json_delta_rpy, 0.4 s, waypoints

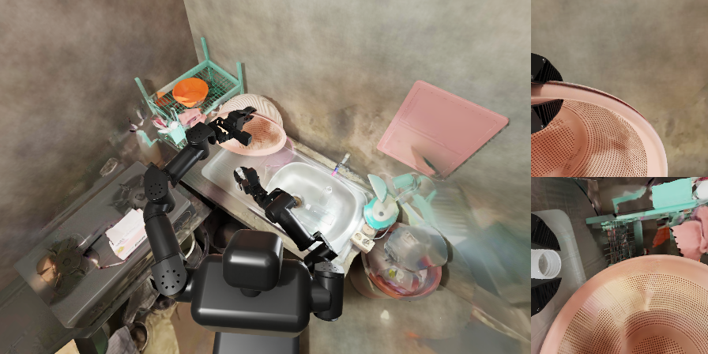R 572 128 186, 75 57 -34, 60 -80 -1, 28. L 770 70 400, 78 -56 -27, -22 16 -96, 11. Camera -122 -47 1397, 49 3 -87, 7 -100 0

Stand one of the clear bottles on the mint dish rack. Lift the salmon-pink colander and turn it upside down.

{"right": {"position": {"x": 21.3, "y": 51.3, "z": -5.8}, "rotation": {"roll": -0.3, "pitch": -0.2, "yaw": 5.3}, "grip": 0.00}, "left": {"position": {"x": 1.1, "y": 1.6, "z": 3.0}, "rotation": {"roll": -0.3, "pitch": -0.5, "yaw": 0.1}, "grip": 0.00}}
